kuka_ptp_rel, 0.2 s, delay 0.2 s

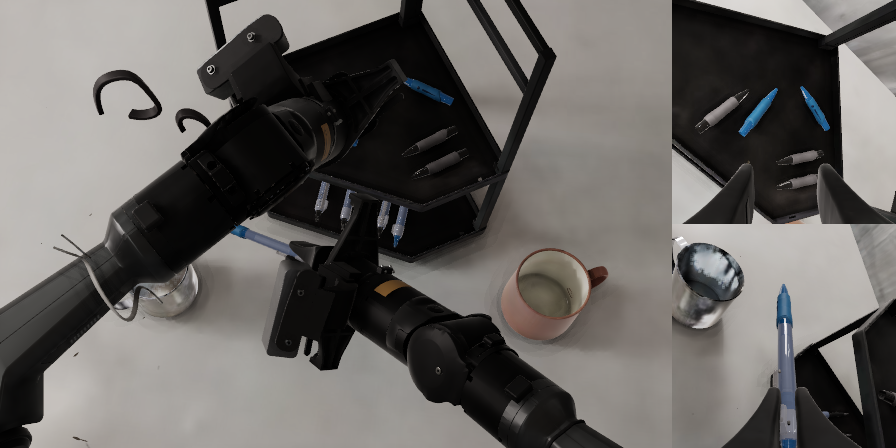R joints 51 86 -52 38 5 -84, 286 35 196, 52 63 -58, 81 -13 58, 9. L joints -45 101 -104 18 60 -84, 386 11 301, 61 -20 -76, 41 -75 53, 36. Camera 3 -32 980, 38 5 -92, 12 -99 0

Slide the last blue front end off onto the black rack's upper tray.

R: PTP_REL {A1 0.58, A2 -1.25, A3 4.17, A4 -0.63, A5 -7.08, A6 7.24}
R: GRIP(0.0)
L: PTP_REL {A1 -1.45, A2 -0.39, A3 2.33, A4 2.21, A5 0.29, A6 -1.90}
L: GRIP(35.9)
